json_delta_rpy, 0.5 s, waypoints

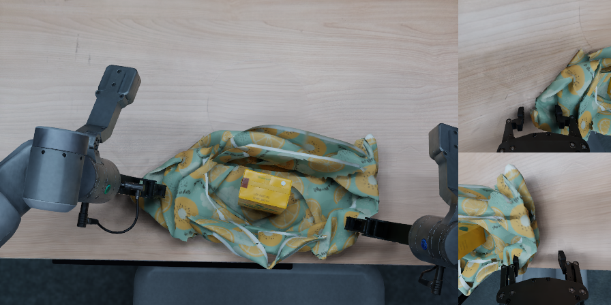R 224 -145 45, 13 29 -95, -15 -94 -31, 61. L 276 188 29, 5 -22 -97, -14 -97 21, 50. Camera 162 56 1071, 16 0 -99, 2 -100 0

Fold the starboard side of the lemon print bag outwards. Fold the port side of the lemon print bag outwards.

{"right": {"position": {"x": -0.8, "y": -6.6, "z": 13.0}, "rotation": {"roll": -0.7, "pitch": 0.7, "yaw": 0.6}, "grip": 0.88}, "left": {"position": {"x": -0.5, "y": 1.0, "z": 18.2}, "rotation": {"roll": 1.2, "pitch": -0.6, "yaw": 0.1}}}
